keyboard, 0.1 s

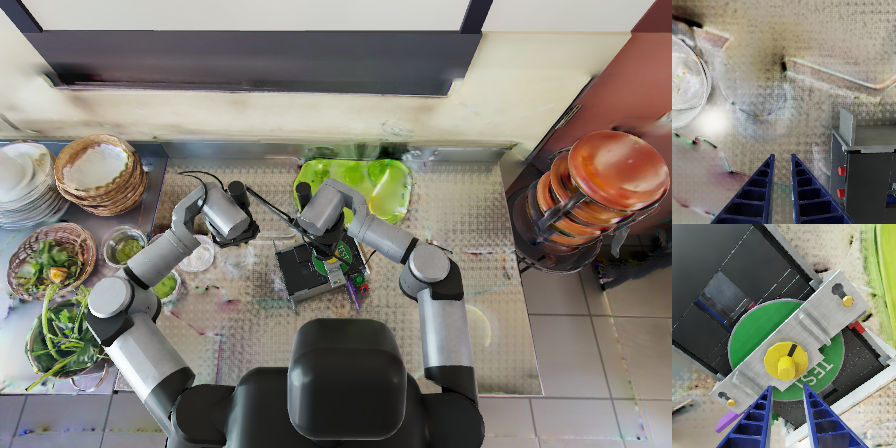R 8 1048 387, 1 100 0, 39 0 92, 27. L -251 1023 403, -6 99 16, 94 0 33, 15. Camera 1171, 2 91 41, 100 -2 0

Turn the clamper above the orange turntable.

R> d16 r9 s3
